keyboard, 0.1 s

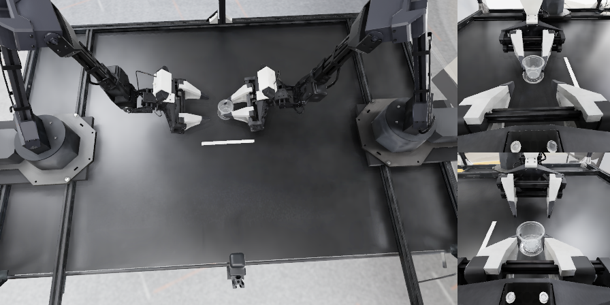R -1 750 405, -97 25 -5, -5 0 100, 33. L -68 740 402, 95 30 6, 7 -1 -100, 63. Camera 773, 0 94 34, 100 0 0

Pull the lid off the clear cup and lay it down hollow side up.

R> f1 x3
